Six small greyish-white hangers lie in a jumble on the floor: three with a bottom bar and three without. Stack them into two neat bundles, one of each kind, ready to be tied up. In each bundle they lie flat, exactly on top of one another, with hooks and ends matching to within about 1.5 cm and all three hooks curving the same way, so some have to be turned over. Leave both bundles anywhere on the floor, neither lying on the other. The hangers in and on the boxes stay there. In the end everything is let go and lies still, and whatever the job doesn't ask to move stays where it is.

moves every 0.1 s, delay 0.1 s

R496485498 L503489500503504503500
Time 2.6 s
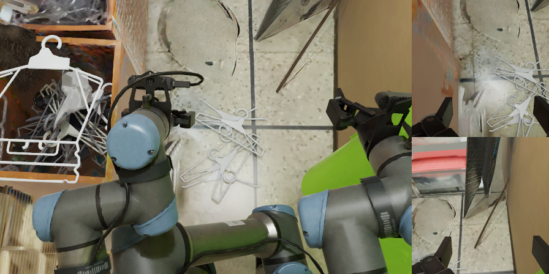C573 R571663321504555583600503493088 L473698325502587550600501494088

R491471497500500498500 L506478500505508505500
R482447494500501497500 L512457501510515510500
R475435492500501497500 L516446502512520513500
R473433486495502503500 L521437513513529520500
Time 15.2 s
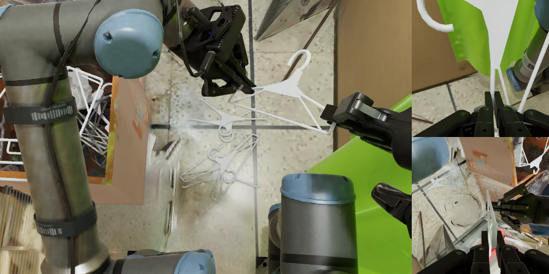C573 R540620293455574549426438525008 L519657319563574476460505409004

R500500500500500500495
R500500500500500500495
R500500500500500500495
hold
L500500500500500500514
L500499500500500500514
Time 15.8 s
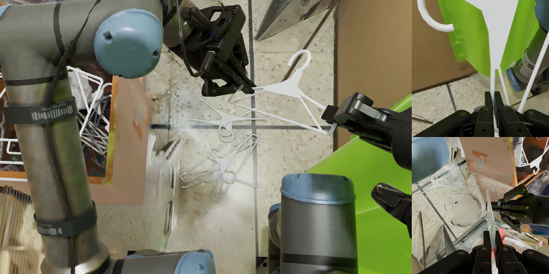C573 R540620293455574549426438525005 L519657319563574476460505409004

L500499500500500500514
hold
L496496501
L492492502
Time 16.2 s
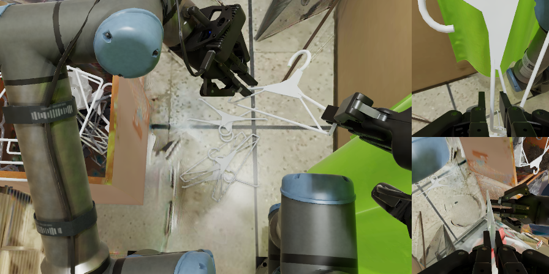C573 R540620293455574549426438525005 L519656319564573476460505409018

R500500500491513509495 L486488498506506494500
R500500500483527518495 L483488492512512489500
R501501500475541526495 L482489486518518483500
R501501500472546529495 L483491482520520481500
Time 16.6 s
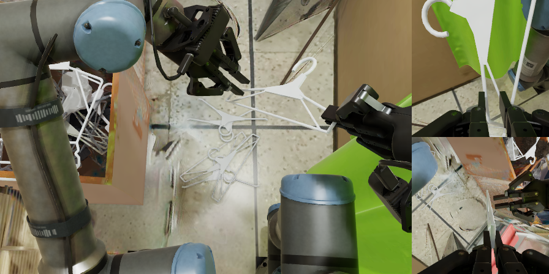C573 R540620293454574549443433548005 L514653318568570476452517414018

R500501500470548531495 L486494486516516485500
R500501500470548531495 L490494491510510491500
R501501499470548531495 L495497496504504497500
R500501499470548532495 L498498498
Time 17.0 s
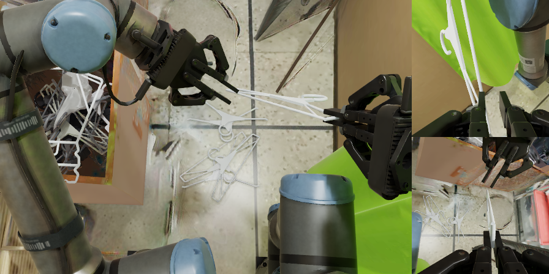C573 R540621293455575549512450586005 L510650314575562475443540428018

R499500499470548531495
R499500499470548531495
R499500499470548531495
R499500499470548532495
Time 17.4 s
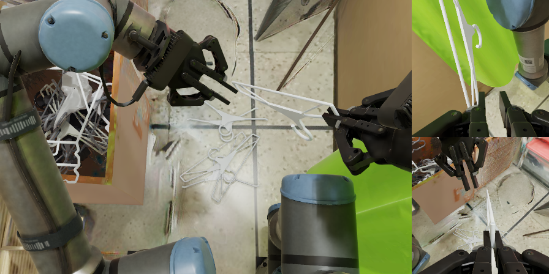C573 R540621292455575549573500568005 L509650314575561475443541429018

R499500499470548531495
R498500499470548531495
R499500500473544528495
R499500500475540526495
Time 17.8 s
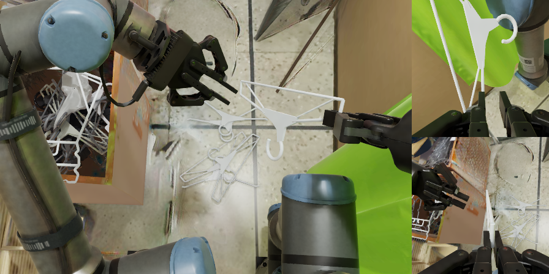C573 R540621292454575549587549506005 L509650313575561475443541429018

R499500500486523515495
R499500500494509506495
hold
hold
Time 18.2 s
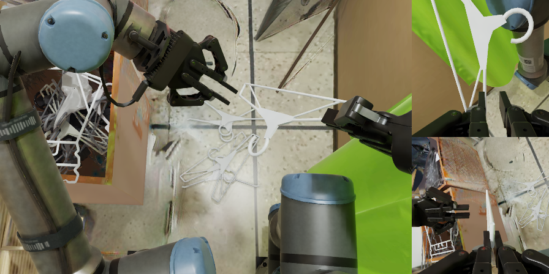C573 R539621292454574548574562474005 L509650313575561475442541429018

hold
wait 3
L504503500
L509507499
L519512497498500499500
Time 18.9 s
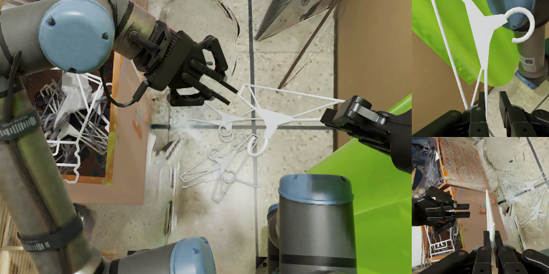C573 R539621292454575548574562474005 L510651313575562475442541429018

L524515496
L522514496
L516512496
L510508497
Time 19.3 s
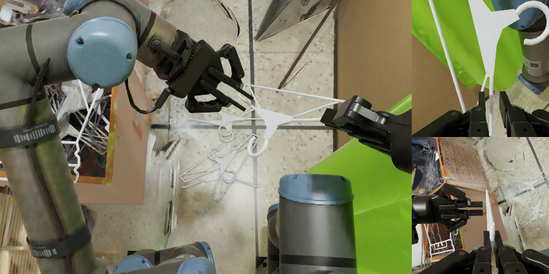C573 R539621292454575548574562474005 L517655312575561474443541429018

L508506497
L504503499
L502502499
hold
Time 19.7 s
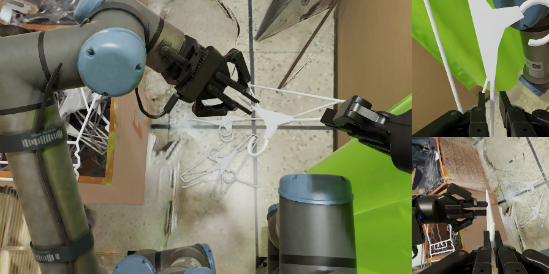C573 R539621292454575548574562474005 L520657311575561474443541429018

hold
L501500500499501500482
L501501500499501500482
L500501500500501500483
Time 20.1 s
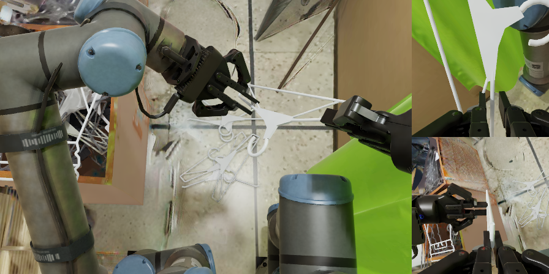C573 R539621292454575548574562474005 L520657311575561473442540429011

hold
hold
hold
hold
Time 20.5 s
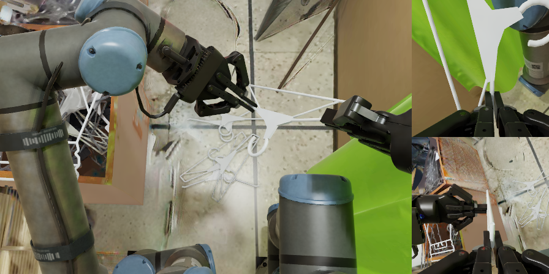C573 R539621292454575548574562474005 L520657311575561473442540429004

hold
R500500500500500500540
R500500500500500500540
R500500500500500500540
R500500500500500500533
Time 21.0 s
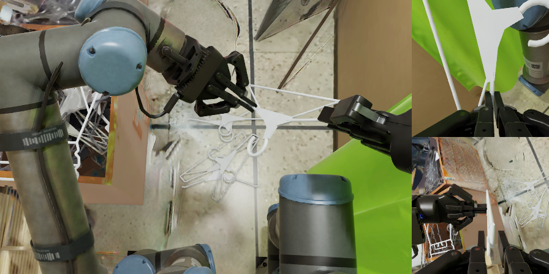C573 R539621292454575548574562474023 L520657311575561473442541429005

R500500500500500500521 L496507505
R500500500500500500509 L492513509
L483530521498499502496
L478543529496499503496
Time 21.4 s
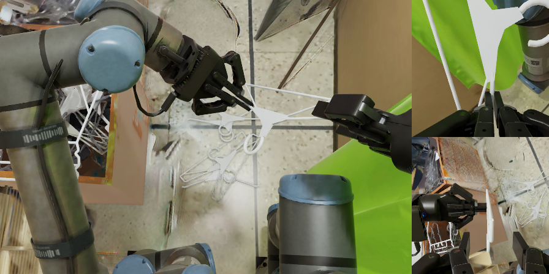C573 R539621292454575548574562474050 L518661313575561473442540429005

L479558538489496511496
L486563541484495517496
L493566544481491524496
L497566545482489526496
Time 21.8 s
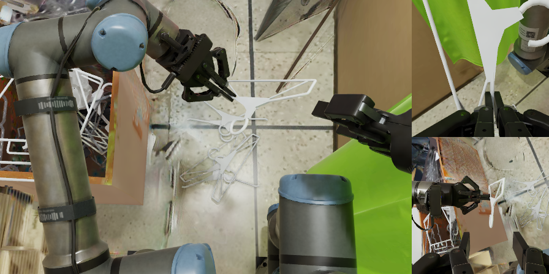C573 R539621292454575548574562474050 L511681327566568468441521422005

L498567545484486528496
L497567544486485528496
L496567544490483528496
L496567544492481529496
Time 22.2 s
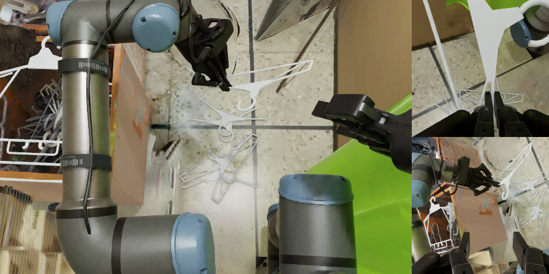C573 R539621292454575548574562474050 L510706344546581464455486412005

L497567544495480529496
L498567545497478530496
L499567545500476529496
L500567546503474528496
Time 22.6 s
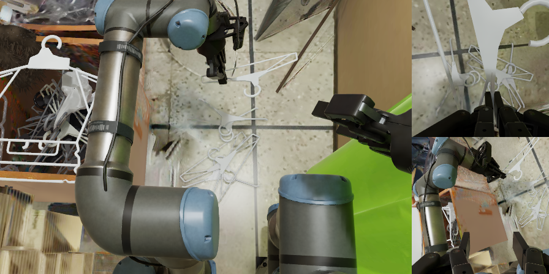C573 R539621292454575548574562474050 L509730361522592468489470405005

L498567545505472526496
L497567545506470524496
L495567545508466520496
L495566546509465516496
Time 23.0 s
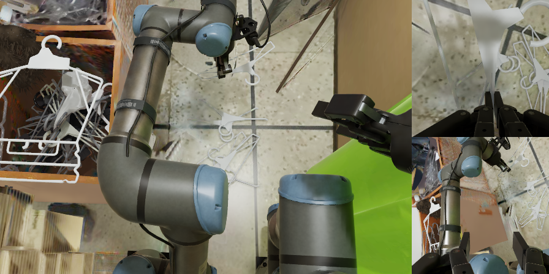C573 R539621292454575548574562474050 L508755377500598479532480408005

L495564548511463510496
L496563550511462506496
L496562549511464501496
L495563547510466498496
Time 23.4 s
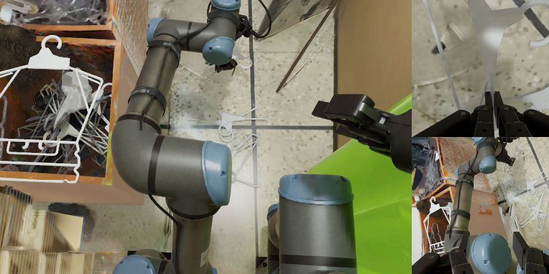C573 R539621292454575548574562474050 L506778395495599491573498432005

L496554534508476497496
L498548520505484498496
L500532507502494499496
L500523502
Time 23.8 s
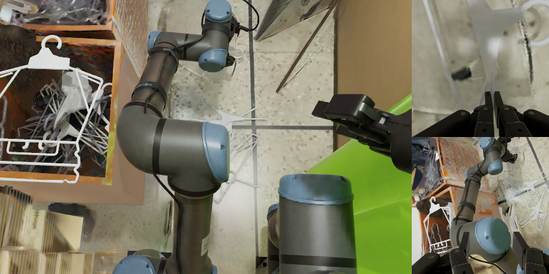C573 R539621292454575548574562474050 L505797407499600500589501455005

L500514500
L500513500
L500507500
L500504499
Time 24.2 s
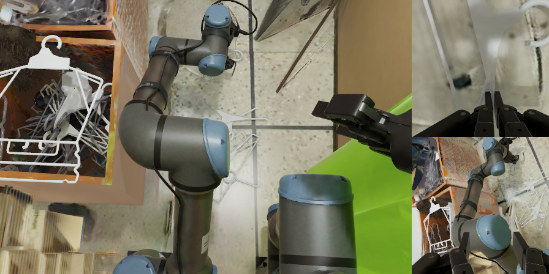C573 R539621292454575548574562474050 L505802407499600500590501456005

L500502499499500500514
L501501500500500500514
L501501500500500500514
hold
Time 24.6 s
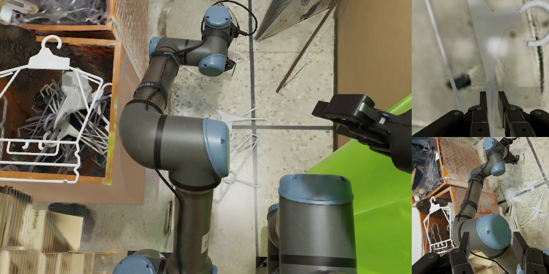C573 R539621292454575548574562474050 L505803407499600500590501456017

hold
hold
L501492498
L501484495499500501500
L502477473498501504500
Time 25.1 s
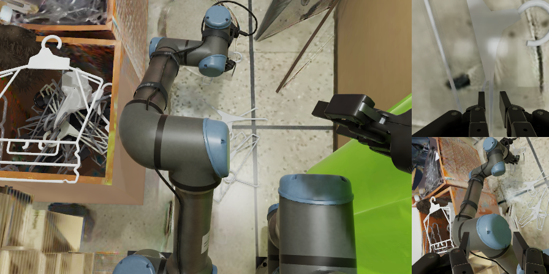C573 R539621292454575548574562474050 L505802406499600499590501456019

L503477453498501506500
L503482431498500506500
L502487426497499504500
L502490421497497501500
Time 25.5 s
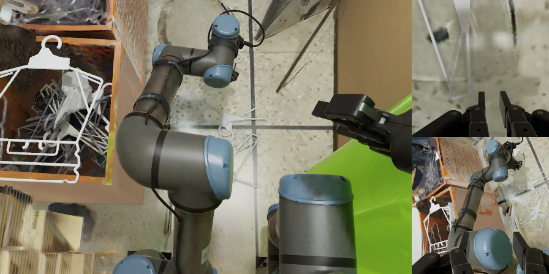C573 R539621292454575548574562474050 L506795388493600496589505456019

L501489422497497499500
L501492421498496498500
L500495422498497499500
L500497422
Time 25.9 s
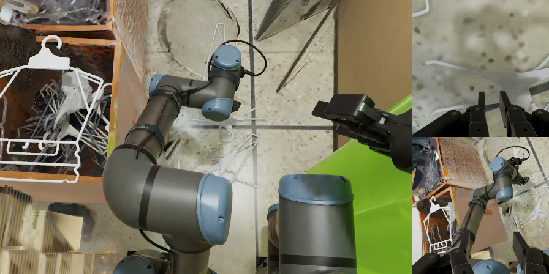C573 R539621292454575548574562474050 L506793359493599492591503459019

L500497422500498500500
L500497421500498499500
L499498422501497498500
L498499426501497497500
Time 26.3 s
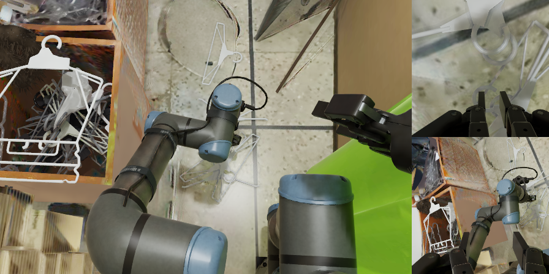C573 R539621292454575548574562474050 L505792329494599491592502462019

L498500431502497497500
L499500450501498497500
L500500466
L500500486
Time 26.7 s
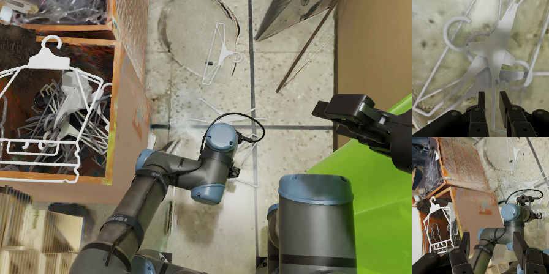C573 R539621292454575548574562474050 L504792307498600492594499465019

L500500494
hold
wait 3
L500506500501500500500
L500513499502500501500
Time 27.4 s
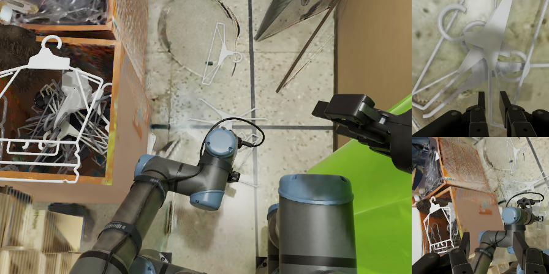C573 R539621292454575548574562474050 L504792304498600492594499465019

L499520498
L499521498
L499517499
L500512499
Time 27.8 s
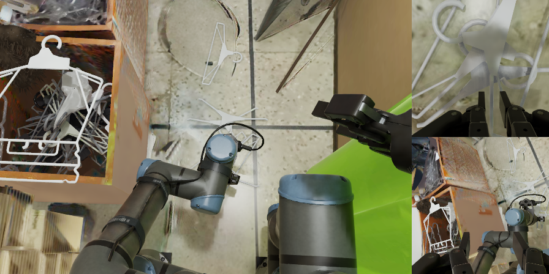C573 R539621292454575548574562474050 L504798304498600494594500465019

L500506499
L500503500
hold
hold
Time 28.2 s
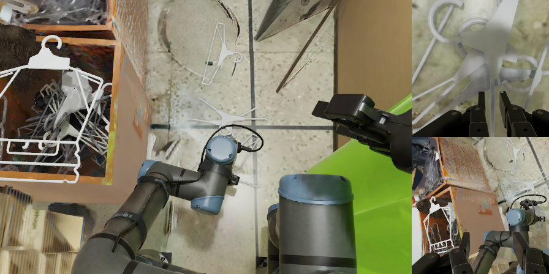C573 R539621292454575548574562474050 L504801304498600494594500465019

L500501500500500500482
L500501500500500500482
L500501500500500500483
hold
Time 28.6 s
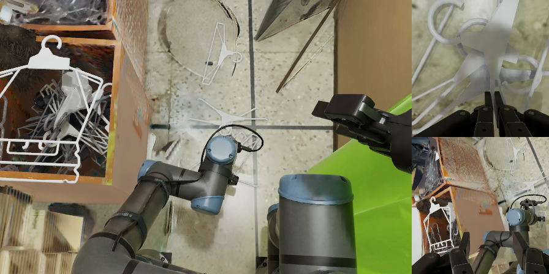C573 R539621292454575548574562474050 L504801304498600494594500465005

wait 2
L500495500
L500490500
L500478500
L500470501
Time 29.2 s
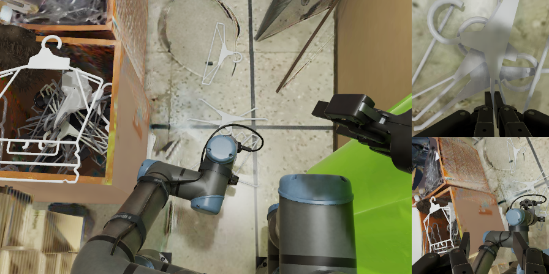C573 R539621292454575548574562474050 L504799303497600493594500465005

L500472501
L500479501
L500490501
L500495502
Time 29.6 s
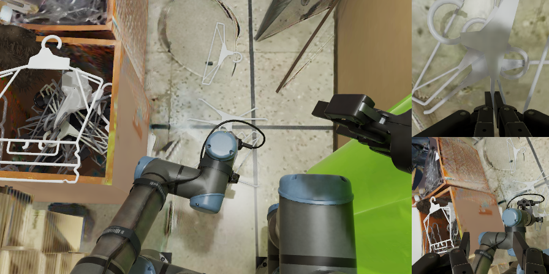C573 R539621292454575548574562474050 L504790303498600493594500465005

hold
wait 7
L501499506500495501496
L502499513499490501496
L503499529498477503496
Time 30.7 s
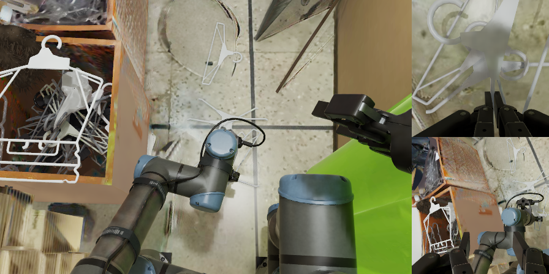C573 R539621292454575548574562474050 L504789305497600494595501468005

L504499541497468503496
L506500559497456505496
L507501568497450506496
L508503575498445507496
